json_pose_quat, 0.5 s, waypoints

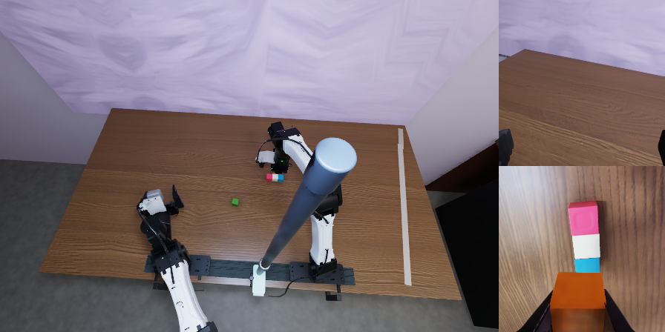R 396 -98 101, 1 1 -100, 100 -8 1, 24. L 223 336 206, 95 29 -11, 29 -95 7, 96. Camera -100 18 1009, 49 1 -87, 5 -100 2
{"right": {"position": [0.396, -0.098, 0.101], "rotation": [0.001, 0.734, 0.679, 0.008], "gripper": 0.024}, "left": {"position": [0.223, 0.336, 0.206], "rotation": [0.074, -0.734, -0.134, -0.661], "gripper": 0.096}}

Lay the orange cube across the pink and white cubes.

{"right": {"position": [0.398, -0.084, 0.099], "rotation": [-0.002, 0.706, 0.708, -0.007], "gripper": 0.000}}
